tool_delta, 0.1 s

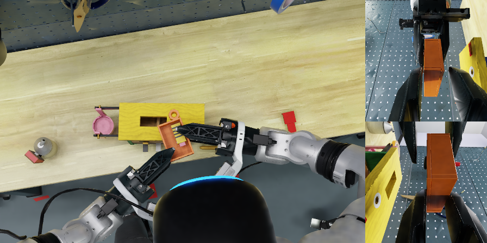R -1 848 126, -99 -1 15, 0 -100 -1, 18. L -22 853 87, 73 -2 68, 2 100 1, 29. Camera 1029, 0 99 17, 100 0 0

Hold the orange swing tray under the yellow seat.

R500500500500500500482 L496497505500483501501
